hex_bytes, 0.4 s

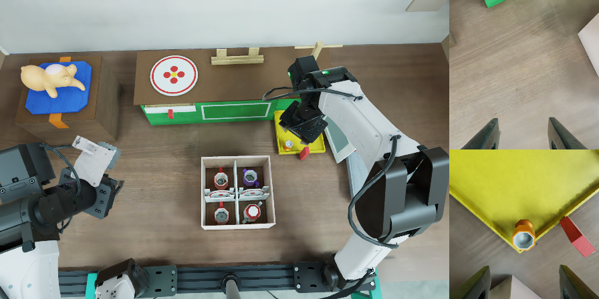R 197 681 300, 1 100 1, 75 0 -66, 45. L -238 561 137, 19 87 46, 93 0 -37, 34. Camera 791, 0 94 35, 100 0 0

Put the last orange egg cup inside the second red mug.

7EF7F38C480E7E0805860800800800800800800A26
